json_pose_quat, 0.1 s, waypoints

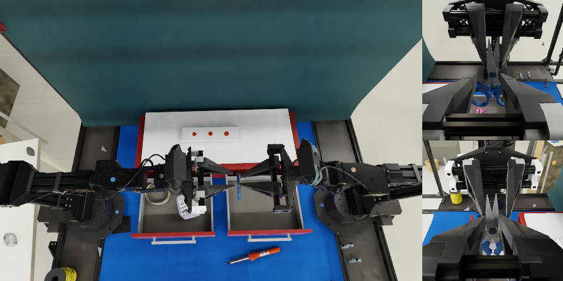R 0 -47 437, 1 99 -17, 100 -1 0, 14. L 5 -14 424, 3 -99 -14, -100 -3 -1, 26. Camera -158 30 1012, 41 0 -91, -2 -100 0
{"right": {"position": [0.000, -0.047, 0.437], "rotation": [0.453, -0.542, -0.537, -0.460], "gripper": 0.014}, "left": {"position": [0.005, -0.014, 0.424], "rotation": [0.457, 0.538, -0.528, 0.473], "gripper": 0.026}}

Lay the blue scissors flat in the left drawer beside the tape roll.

{"right": {"position": [-0.002, -0.045, 0.448], "rotation": [0.462, -0.537, -0.533, -0.463], "gripper": 0.000}, "left": {"position": [0.001, -0.017, 0.425], "rotation": [0.462, 0.536, -0.526, 0.471], "gripper": 0.024}}
